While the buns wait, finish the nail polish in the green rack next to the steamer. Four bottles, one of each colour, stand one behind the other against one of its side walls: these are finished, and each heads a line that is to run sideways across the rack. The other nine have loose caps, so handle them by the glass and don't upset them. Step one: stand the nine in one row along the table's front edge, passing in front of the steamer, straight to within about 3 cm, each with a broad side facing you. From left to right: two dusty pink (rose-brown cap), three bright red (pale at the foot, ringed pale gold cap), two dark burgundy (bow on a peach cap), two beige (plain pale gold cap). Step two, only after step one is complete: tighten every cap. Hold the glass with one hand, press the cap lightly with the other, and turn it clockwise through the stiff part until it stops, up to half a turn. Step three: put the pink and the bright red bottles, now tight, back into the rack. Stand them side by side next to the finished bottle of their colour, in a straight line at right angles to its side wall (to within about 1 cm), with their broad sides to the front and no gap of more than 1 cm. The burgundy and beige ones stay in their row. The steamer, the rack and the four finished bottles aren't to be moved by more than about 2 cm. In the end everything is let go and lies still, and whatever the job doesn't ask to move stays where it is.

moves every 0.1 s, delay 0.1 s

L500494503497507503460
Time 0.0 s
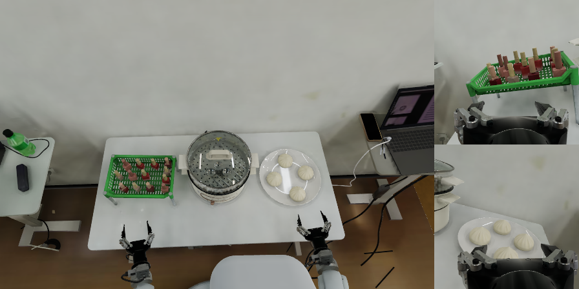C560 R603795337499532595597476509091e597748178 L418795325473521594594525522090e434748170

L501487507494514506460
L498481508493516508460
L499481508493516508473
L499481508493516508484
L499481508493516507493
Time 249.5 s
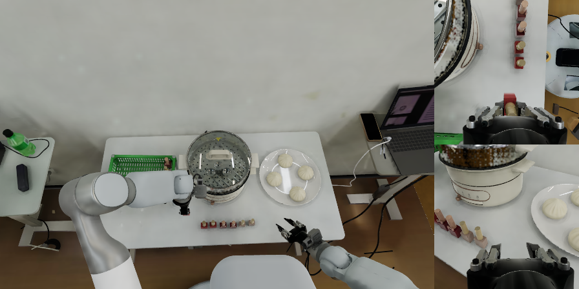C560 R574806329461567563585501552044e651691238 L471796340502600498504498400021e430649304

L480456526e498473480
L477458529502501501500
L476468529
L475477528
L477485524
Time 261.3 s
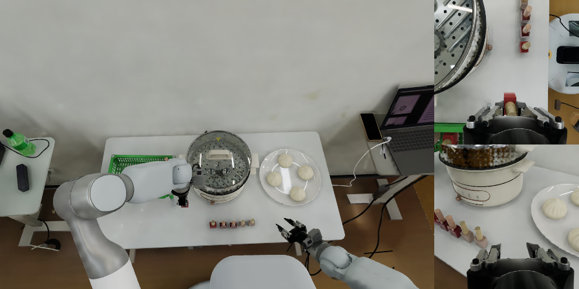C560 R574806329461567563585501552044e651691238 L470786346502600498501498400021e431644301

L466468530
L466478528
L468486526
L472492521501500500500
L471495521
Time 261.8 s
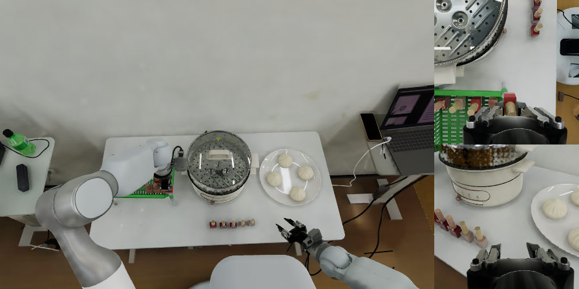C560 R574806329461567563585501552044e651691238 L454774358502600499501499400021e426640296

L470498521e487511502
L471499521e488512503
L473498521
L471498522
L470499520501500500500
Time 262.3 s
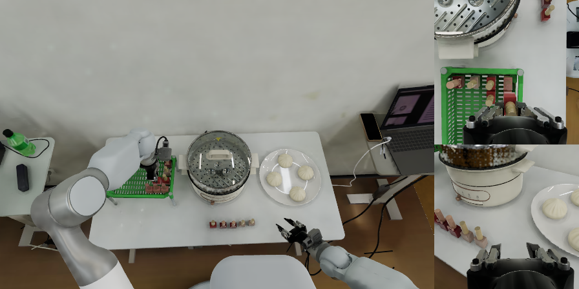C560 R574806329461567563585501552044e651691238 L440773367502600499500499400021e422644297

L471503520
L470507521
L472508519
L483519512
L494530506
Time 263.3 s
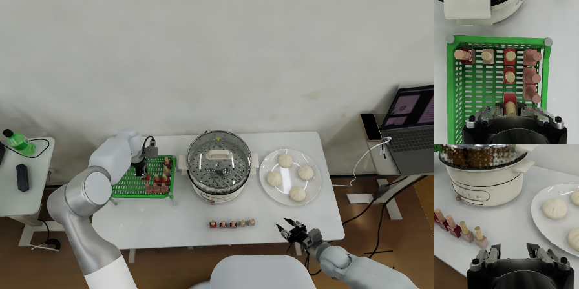C560 R574806329461567563585501552044e651691238 L426791376502600499500499400021e420660305

L502515501
L504511501
L506507502
L507505502
L506505502e498506502
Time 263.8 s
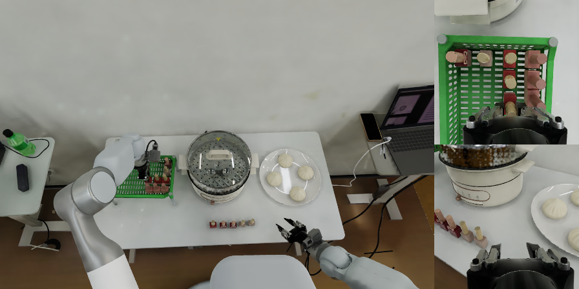C560 R574806329461567563585501552044e651691238 L427797376502600499500499400021e421664307

L506506501e498507502
L506506501
L504504501
L502501501
hold
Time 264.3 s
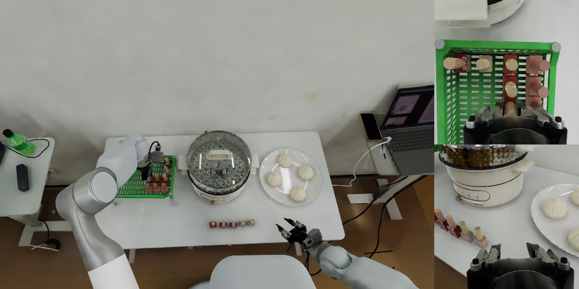C560 R574806329461567563585501552044e651691238 L429800376502600499500499400021e421666308

hold
hold
L501500501500500500514
L501500501500500500507
hold
hold
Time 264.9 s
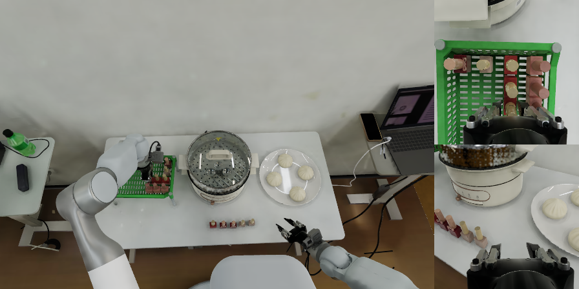C560 R574806329461567563585501552044e651691238 L430800376502600499500499400029e421666307

hold
hold
L500484500
L500468500
L500452502
L500448501
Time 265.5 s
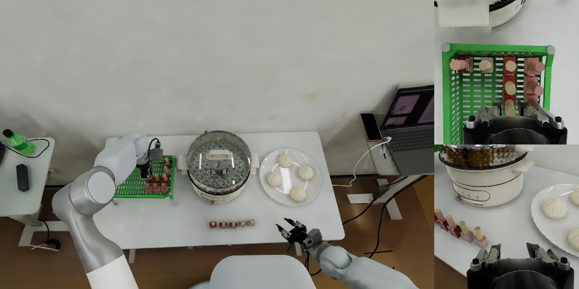C560 R574806329461567563585501552044e651691238 L430792376502600499500499400028e421661306

L511461494
L522476487
L526486483
L528491483500500500500
L530497481
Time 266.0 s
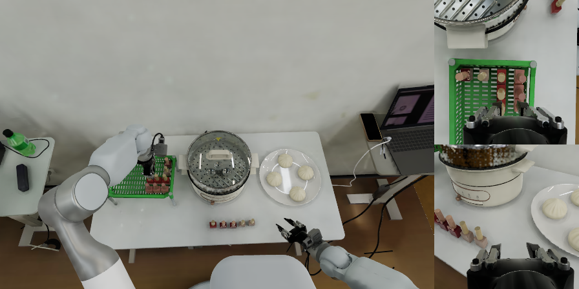C560 R574806329461567563585501552044e651691238 L438778372502600499501499400028e421650300

L530500480500499500500e500493496
L530500480e499495496
L532500480
L531501481500500499500
L530504481
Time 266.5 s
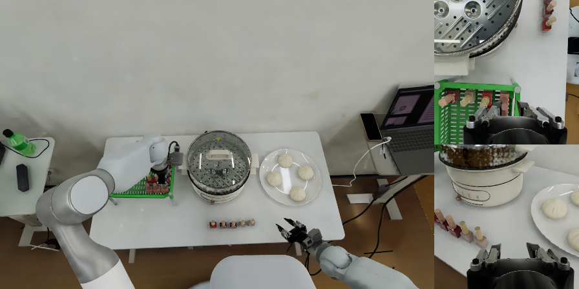C560 R574806329461567563585501552044e651691238 L453778363501600500503500400028e423646298

L529507481500499500500
L529508481
L528512481e517498506
L528516480499500500500e519500508
L523517481
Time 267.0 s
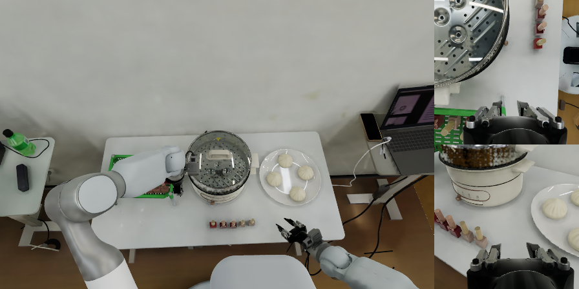C560 R574806329461567563585501552044e651691238 L468782354502600500505500400028e427646300

L523519482499499500500
L525521482
L525521482e520506510
L524521482500500500500e522506510
L523521483
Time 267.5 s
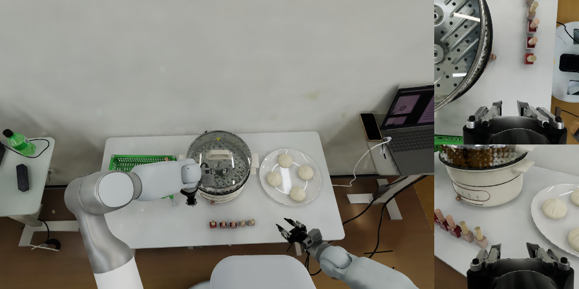C560 R574806329461567563585501552044e651691238 L480791347502600500507500400028e435649305

L522521482499499500500
L524520482
L524520483e519513510
L523519483499500500500e521511509
L514512490
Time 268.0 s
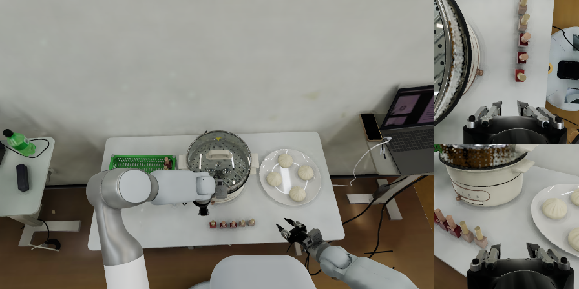C560 R574806329461567563585501552044e651691238 L492801339502600499508499400028e443655310

L510510493
L510510495
L512510492500499500500
L509508494
L507506495
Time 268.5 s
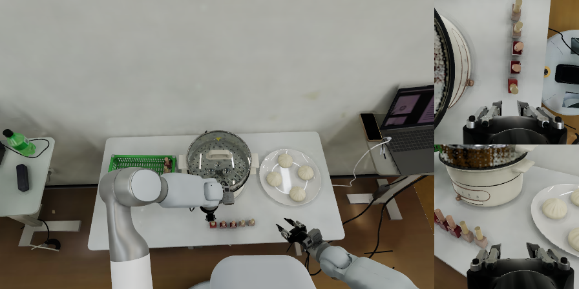C560 R574806329461567563585501552044e651691238 L498807335502600499509499400028e447659313

L506505497
L506504497
L505504497
L505504497
L504504497
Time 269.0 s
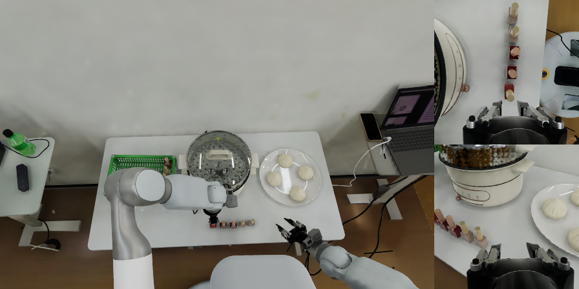C560 R574806329461567563585501552044e651691238 L501809333502600499509499400028e449661314

L503502499
hold
hold
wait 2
L499513501501499500517
L499526501501499500517
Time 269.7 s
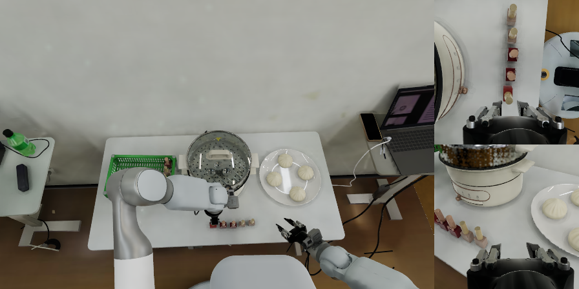C560 R574806329461567563585501552044e651691238 L502810333502600500510499400031e450663315

L499531497499499500513
L499527499
L500521501
L500512501
L500510501e496511502
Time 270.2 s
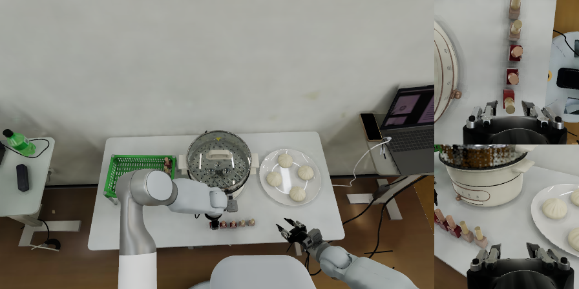C560 R574806329461567563585501552044e651691238 L502822333502600499511499401045e452673318

L499510501e495512502
L499511499
L500508500
L500508501
L500508501
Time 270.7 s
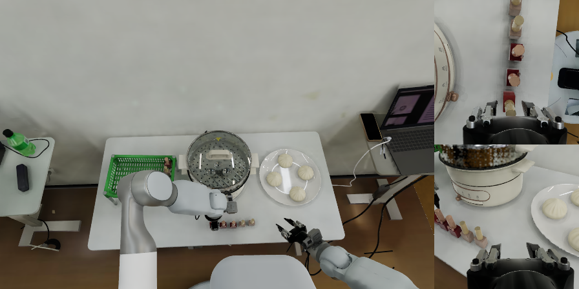C560 R574806329461567563585501552044e651691238 L502827333502600499511499401045e451677319

L499508501
L499507501
L499504501
hold
hold
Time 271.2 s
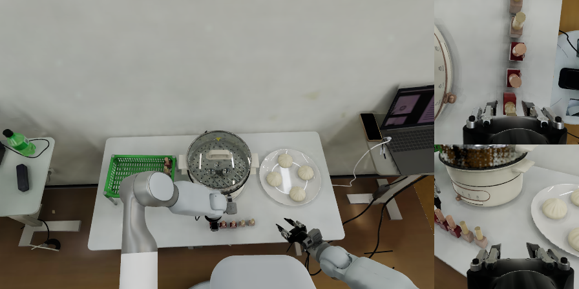C560 R574806329461567563585501552044e651691238 L501829333502600499511499401045e452679319

hold
L500500500500499500471
L500500500500499500471
L500500500500500500479
L500500500500500500495
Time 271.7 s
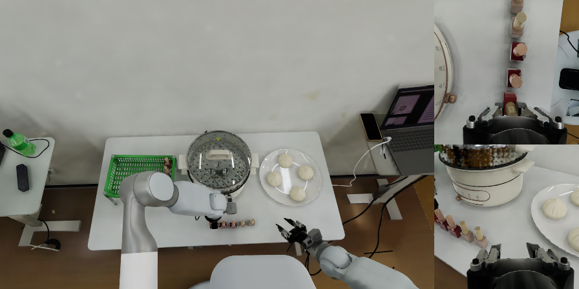C560 R574806329461567563585501552044e651691238 L501829333502600499511499401022e452679319

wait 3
L500485500500500500506
L500471500
L493458506
L485454510
L475455517
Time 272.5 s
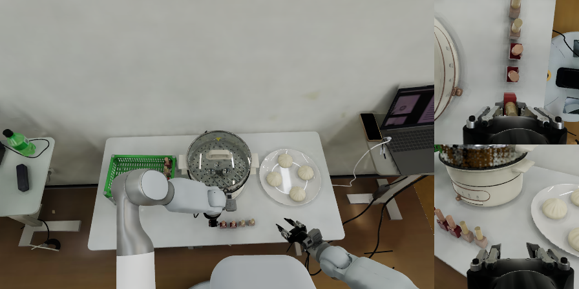C560 R574806329461567563585501552044e651691238 L500818333502600499511498401021e448670317

L470459519501502500500
L467462520
L467462520
L467462520501501500500
L466462521501502500500e489468479
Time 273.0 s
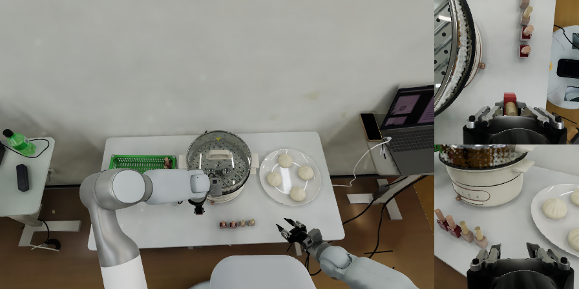C560 R574806329461567563585501552044e651691238 L483797343502600499509498400021e438652307

L466463521e491470479
L465462523501501501500
L464464523
L464466524502501500500
L464475522
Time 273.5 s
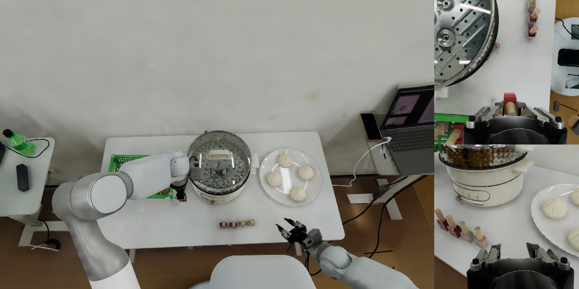C560 R574806329461567563585501552044e651691238 L468781351502600498506498400021e432641299

L466483520501501500500
L470488517
L470491518
L468495519501501500500e484507498
L468497517e484509499
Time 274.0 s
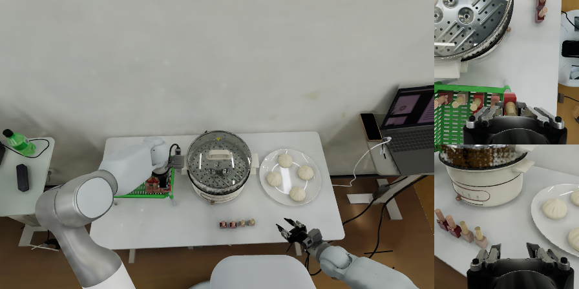C560 R574806329461567563585501552044e651691238 L452774359502600499504499400021e426640295

L469499516
L468498517500501500500
L467499517
L468499517500501501500
L467499517
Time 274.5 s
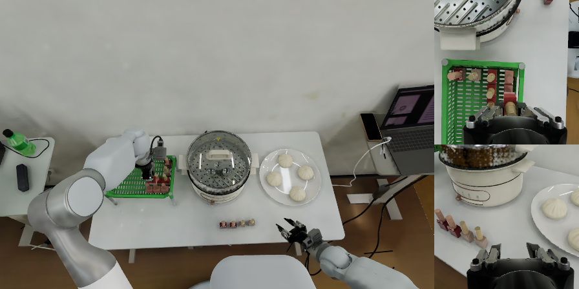C560 R574806329461567563585501552044e651691238 L436773367502600499502499400021e421644296

L468499516
L467503516500500500500
L467506517500501500500
L469507515
L482519510e492520507
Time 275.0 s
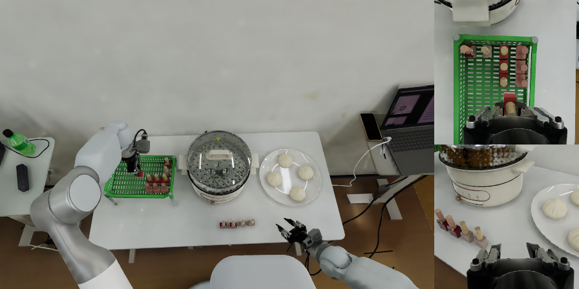C560 R574806329461567563585501552044e651691238 L420774374502600499500499400021e418651298

L492531505e494523509
L499535501
L500531501
L502527501
L503524500
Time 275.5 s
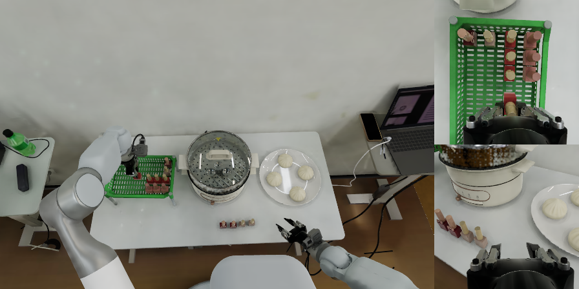C560 R574806329461567563585501552044e651691238 L417788377502600499501499400021e416660303

L503519500
L502515500
L505511500
L506508500
L507506501
